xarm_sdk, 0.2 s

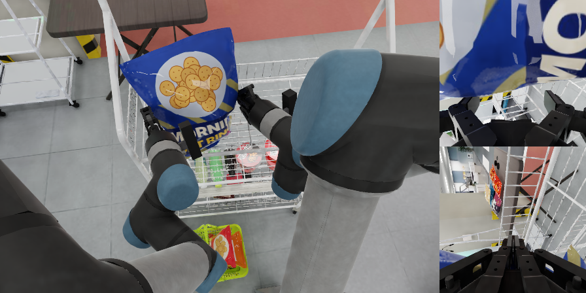R 604 -117 1001, 84 39 -37, -35 -13 -93, 1. L 542 119 997, 82 24 -52, -49 -17 -85, 85. Camera 152 1 1651, 42 -7 -91, -15 -99 1
right.set_servo_cartesian([604.3, -117.5, 1001.0, -111.7, 1.3, -65.8])
right.set_gripper_position(12)
left.set_servo_cartesian([541.8, 119.0, 996.8, -121.5, -1.4, -72.9])
left.set_gripper_position(847)

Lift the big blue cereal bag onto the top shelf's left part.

right.set_servo_cartesian([605.6, -112.4, 998.9, -111.4, 1.2, -65.2])
right.set_gripper_position(2)
left.set_servo_cartesian([545.0, 116.3, 995.6, -121.4, -1.9, -73.2])
